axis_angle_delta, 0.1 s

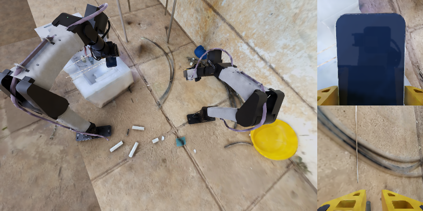R 293 -277 133, 45 50 -74, 80 13 58, 13. L 384 183 234, 44 -5 -90, 3 -100 7, 56. Camera -82 24 702, 29 -13 -95, -15 -98 9

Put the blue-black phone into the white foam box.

right rotation: -0.71 0.28 -0.64 0.1; gripper: 1.4
left position: 1.7 2.7 0.9; rotation: -0.39 -0.41 0.83 4.3; gripper: 1.5
